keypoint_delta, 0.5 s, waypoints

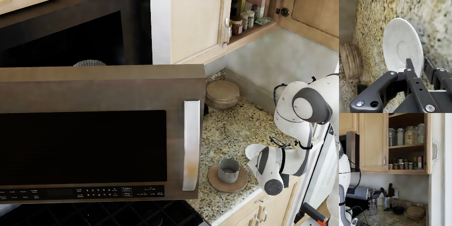R 409 1328 1220, 9 52 85, -6 85 -52, 24. Camera 1353, 0 65 76, 100 0 0

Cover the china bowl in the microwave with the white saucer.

R498501502501507496501498499
